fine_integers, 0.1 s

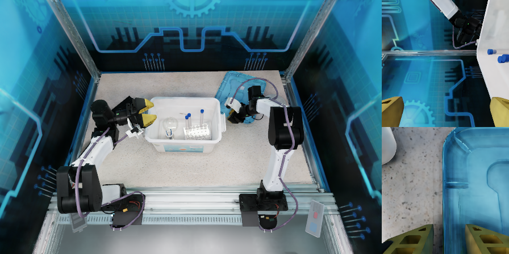R 435 -202 26, 26 55 -79, 91 -41 1, 25. L 293 155 284, 26 -97 0, 0 0 -100, 74. Camera -165 2 959, 50 0 -87, 0 -100 0
43470,-20205,2635,-22501,-14722,-7794,2500,29301,15486,28354,-2791,20875,-20786,7449

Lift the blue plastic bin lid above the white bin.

42800,-20390,2040,-22416,-14730,-7573,0,29300,15486,28356,-2796,20876,-20789,7490
